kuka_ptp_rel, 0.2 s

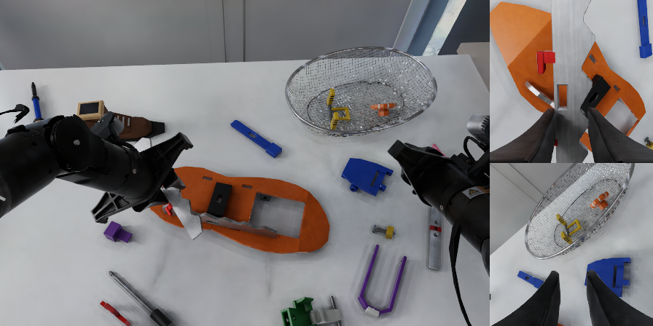R joints 6 86 -35 -9 -17 48, 402 -256 172, 86 10 -50, -24 -79 -56, 22. L joints -22 107 -72 -27 40 -35, 392 98 120, 28 -37 -89, 44 -77 46, 28. Camera 83 -6 643, 56 -2 -83, -3 -100 0

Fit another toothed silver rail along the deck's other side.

R: PTP_REL {A1 0.35, A2 4.51, A3 -2.90, A4 -19.13, A5 -10.92, A6 12.61}
R: GRIP(23.3)
L: PTP_REL {A1 -3.23, A2 0.83, A3 -1.39, A4 -6.62, A5 -4.44, A6 -1.98}
L: GRIP(0.0)
